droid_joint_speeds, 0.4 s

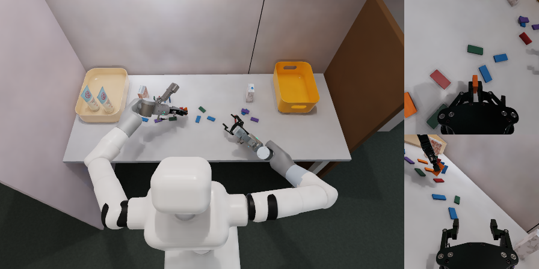R joints 30 64 -67 -95 27 -22 -9, 513 -204 92, 80 59 -8, 54 -67 51, 57. L joints -65 31 71 -67 -77 47 -14, 599 31 73, 37 -65 -67, -65 -69 31, 7. Camera -193 -46 1184, 50 -1 -87, -3 -100 -1

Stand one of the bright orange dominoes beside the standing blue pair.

[-0.18, 0.02, 0.15, -0.13, 0.46, 0.34, -0.34, 0.17, 0.31, 0.02, -0.25, -0.38, -0.20, -0.24, 1.17, 1.00]
